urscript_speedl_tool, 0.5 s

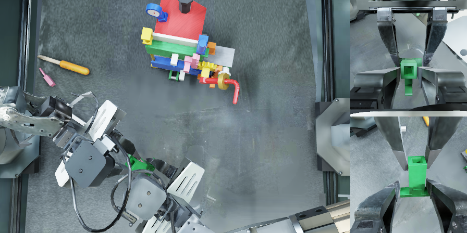R -67 507 -68, -60 68 42, 57 -1 82, 39. L -88 484 -48, 62 65 -43, -58 1 -82, 22. Camera 719, -1 100 8, 100 1 0

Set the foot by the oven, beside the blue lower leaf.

speedl(in_tool([0.000, -0.001, 0.000, 0.00, 0.00, 0.00]), a=5) # right
rq_move(255) # right
speedl(in_tool([0.001, 0.000, 0.000, 0.00, 0.00, 0.00]), a=5) # left
rq_move(255) # left
